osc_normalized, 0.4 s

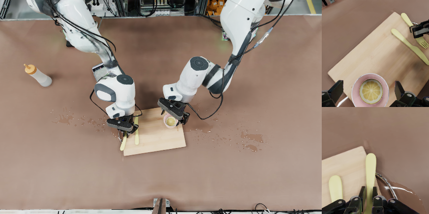R 648 -184 31, 49 -12 -86, -24 -97 0, 13. L 595 49 134, 35 -29 -89, -62 -78 1, 85. Camera 861 26 1043, -34 -2 -94, 0 100 -2

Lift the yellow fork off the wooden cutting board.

[-0.041, 0.004, 0.259, -0.003, -0.001, 0.007, 1.00, -0.001, 0.001, -0.005, 0.000, 0.000, 0.000, -1.00]
